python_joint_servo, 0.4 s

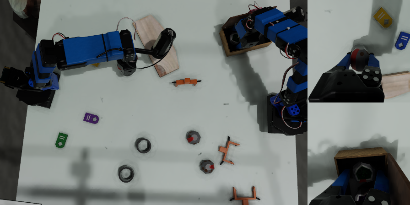R joints 65 30 6 54 -10, 202 -204 28, -1 0 -100, 96 28 -1, 45. L joints -27 33 -26 90 96, 85 101 53, -4 12 -99, 92 39 1, 35. Camera -118 1 722, 16 2 -99, 12 -99 0
right.servo_j([1.129, 0.518, 0.102, 0.950, -0.180])
right.gripper.move(0.045)
left.servo_j([-0.472, 0.574, -0.450, 1.570, 1.679])
left.gripper.move(0.035)

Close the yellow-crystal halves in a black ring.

right.servo_j([1.129, 0.519, 0.102, 0.949, -0.180])
right.gripper.move(0.046)
left.servo_j([-0.467, 0.591, -0.445, 1.551, 1.676])
left.gripper.move(0.000)
